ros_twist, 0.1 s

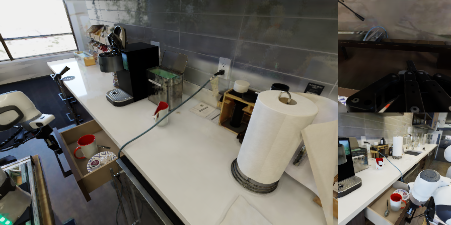R 183 246 114, 19 -25 -95, 4 97 -25, 0. Camera 244 -578 749, 53 65 -55, 77 -63 0

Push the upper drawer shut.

twist: {linear: {x: 0.122, y: 0.001, z: -0.003}, angular: {x: 0.01, y: -0.20, z: 0.00}}
gripper: {position: 0.000}
